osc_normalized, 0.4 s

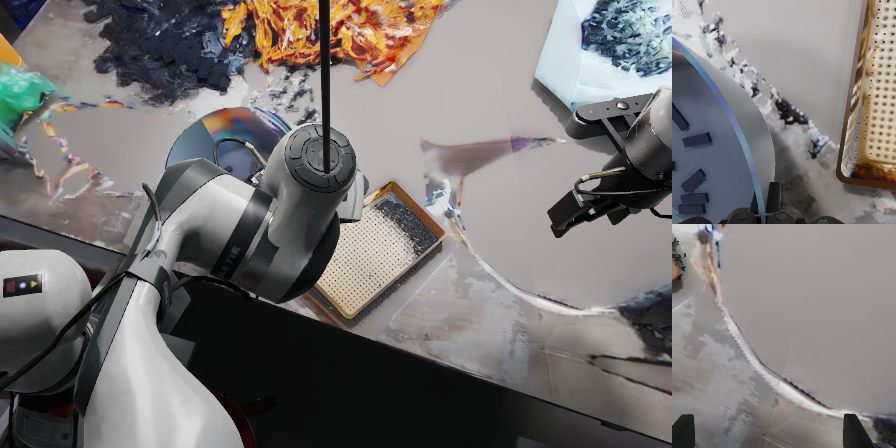R 363 -271 202, -8 3 -100, 49 -87 -7, 89. L 291 176 132, 20 28 -94, -48 -80 -35, 5. Camera 0 3 851, 38 10 -92, 27 -96 1

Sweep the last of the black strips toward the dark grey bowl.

[0.000, 0.000, 0.000, 0.000, 0.000, 0.000, -1.00, 0.177, 0.227, -0.060, 0.001, 0.002, 0.278, 1.00]
